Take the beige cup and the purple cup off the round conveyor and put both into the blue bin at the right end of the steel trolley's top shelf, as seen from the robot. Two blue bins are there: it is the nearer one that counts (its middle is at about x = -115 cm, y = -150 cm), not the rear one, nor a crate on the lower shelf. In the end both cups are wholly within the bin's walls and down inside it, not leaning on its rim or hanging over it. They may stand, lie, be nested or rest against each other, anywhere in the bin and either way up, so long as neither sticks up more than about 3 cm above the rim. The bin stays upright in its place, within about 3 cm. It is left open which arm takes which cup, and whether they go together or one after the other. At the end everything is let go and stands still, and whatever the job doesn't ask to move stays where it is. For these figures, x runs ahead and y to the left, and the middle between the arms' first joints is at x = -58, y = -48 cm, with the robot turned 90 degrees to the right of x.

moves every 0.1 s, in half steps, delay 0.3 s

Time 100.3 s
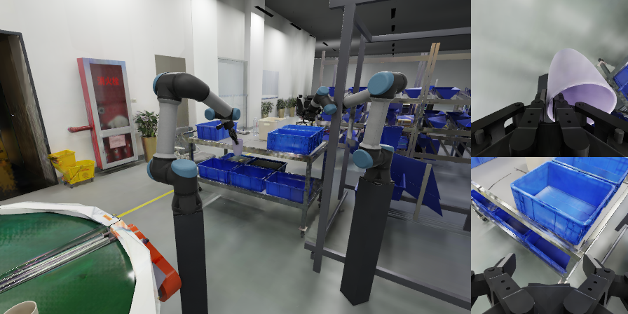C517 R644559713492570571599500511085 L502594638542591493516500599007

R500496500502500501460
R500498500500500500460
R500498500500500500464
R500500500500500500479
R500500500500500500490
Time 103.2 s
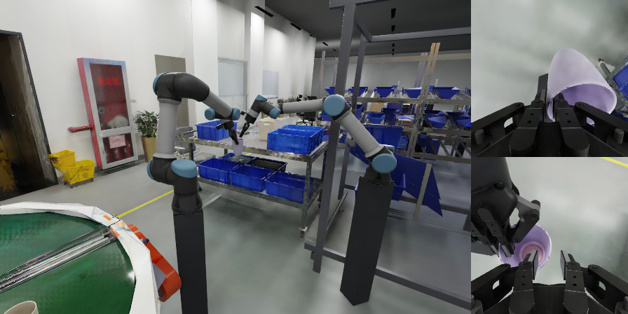C517 R508585655454588507515500599030 L502594638542591493516500599007

R500504500
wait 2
R487522502
R466558503
R458572502
R473546500
R489512501
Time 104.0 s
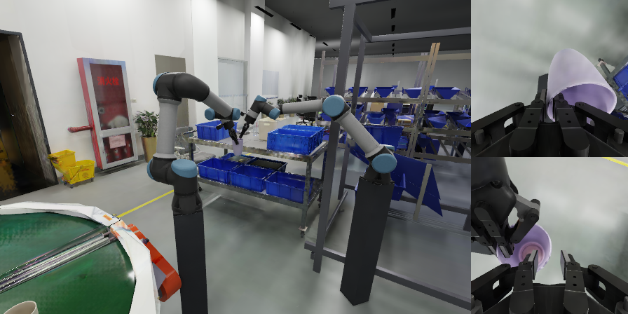C517 R506589656454589507515500599030 L502594638542591493516500599007

R498498499
hold
hold
hold
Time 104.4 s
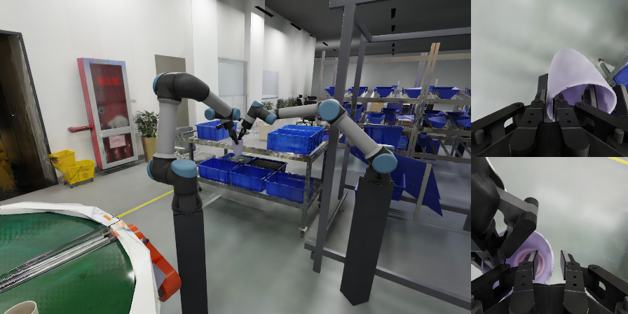C517 R502595656454589507515500599030 L502594638542591493516500599007

R500498500499500502470
R500496500499500502470
R500496500500500500473
R501494502500500500489
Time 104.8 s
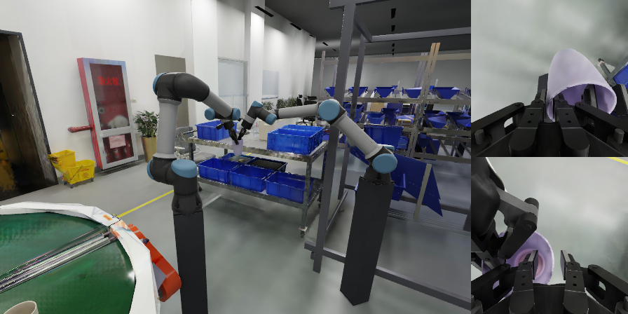C517 R502595656454589507515500599027 L502594638542591493516500599007

R500496500500500500491
R498496499499500502491
R500496500500500500491
R498498499
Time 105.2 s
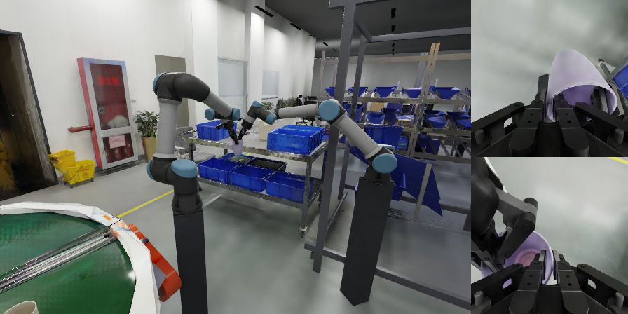C517 R502595656454589507515500599009 L502594638542591493516500599007

hold
L500500500500500500523
L500498500500500500523
L500496500500500500523
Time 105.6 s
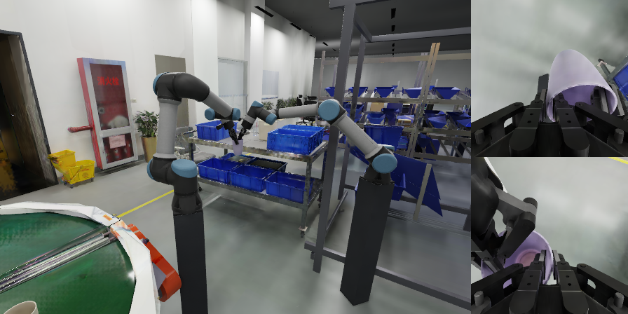C517 R502595656454589507515500599008 L502594638542591493516500599007

L500496500500500500512
L496486501
L491474502
L487466502
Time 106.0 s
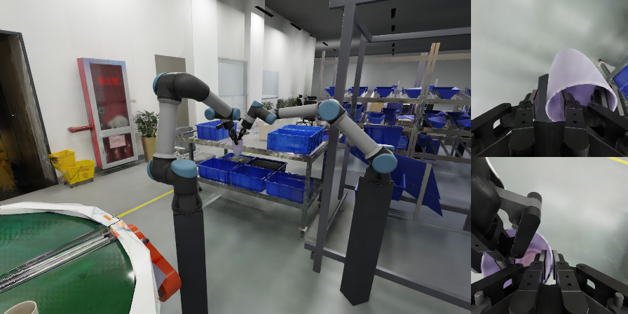C517 R502594656454589507515500599008 L502594638541591493516500599030

L485464502
L485464502
L485462502
L486464504
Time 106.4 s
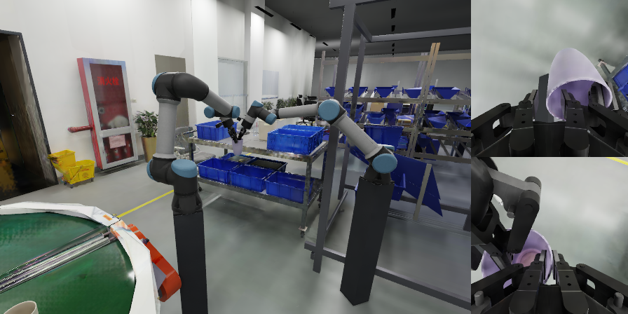C517 R502594656454588507515500599008 L500590638541591493516501599030

L487468502
L491480502
L496488501
L498492501
